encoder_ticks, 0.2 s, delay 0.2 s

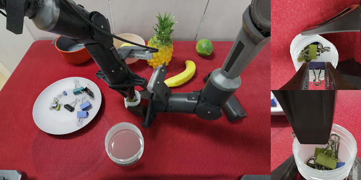R joints 29 131 -34 -41 -64 -3, 266 -8 26, 30 85 -44, 94 -34 -1, 51. L joints -38 115 -68 -26 40 7, 265 7 72, -4 -32 -95, -45 -84 30, 16. Camera -2 -22 458, 59 2 -81, 2 -100 -1
2378,3535,1662,1578,1317,2016,51,1619,3353,1271,1753,2502,2125,16

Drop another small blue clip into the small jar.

2378,3535,1662,1578,1317,2016,47,1617,3352,1255,1751,2499,2132,10
